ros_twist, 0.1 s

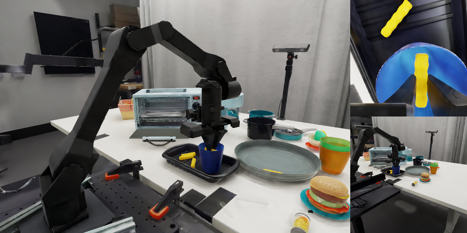R 401 -57 76, 0 0 -100, 97 -25 0, 8. Camera -71 -389 332, 67 69 -26, 71 -70 -3

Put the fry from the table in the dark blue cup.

twist: {linear: {x: 0.001, y: 0.002, z: -0.037}, angular: {x: 0.00, y: 0.00, z: 0.00}}
gripper: {position: 0.002}
